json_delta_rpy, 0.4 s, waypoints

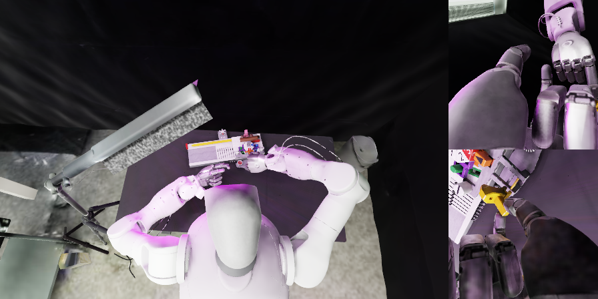R 455 -101 121, 52 12 -84, 10 -99 -8, 10, tips -40 -86 194, -40 -103 194, -26 -79 97, -5 -80 91, 14 -85 82. L 375 34 240, -9 -78 62, 51 -57 -65, 31, tips -43 82 193, -43 123 194, -22 83 95, -3 85 90, 15 90 78. Camera 7 29 1301, 40 1 -91, 1 -100 -1

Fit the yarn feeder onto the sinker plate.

{"right": {"position": {"x": 4.1, "y": -8.9, "z": 2.4}, "rotation": {"roll": -2.1, "pitch": -1.8, "yaw": 2.8}, "grip": 0.00, "index": {"index_x": 0.1, "index_y": 0.2, "index_z": -0.1}, "ring": {"ring_x": 0.0, "ring_y": 0.1, "ring_z": 0.1}}, "left": {"position": {"x": 0.2, "y": 0.0, "z": -0.1}, "rotation": {"roll": 0.0, "pitch": 0.0, "yaw": -0.1}, "grip": 0.35, "thumb": {"thumb_x": 0.0, "thumb_y": 0.1, "thumb_z": 0.0}, "index": {"index_x": 0.1, "index_y": -0.3, "index_z": -0.1}, "middle": {"middle_x": -0.1, "middle_y": 0.1, "middle_z": -0.1}}}
